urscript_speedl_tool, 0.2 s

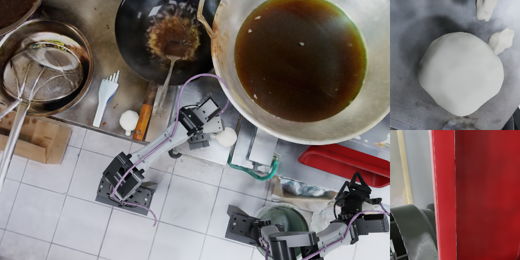R 548 1234 -22, 26 50 82, -17 86 -47, 61. L 8 1254 157, 11 99 2, 20 0 -98, 90. Camera 1384, 0 99 12, 100 0 0

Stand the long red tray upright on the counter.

speedl(in_tool([0.008, -0.001, 0.109, 0.00, 0.00, 0.00]), a=5) # right
rq_move(83) # right
speedl(in_tool([0.000, 0.000, 0.000, 0.00, 0.00, 0.00]), a=5) # left
rq_move(0) # left
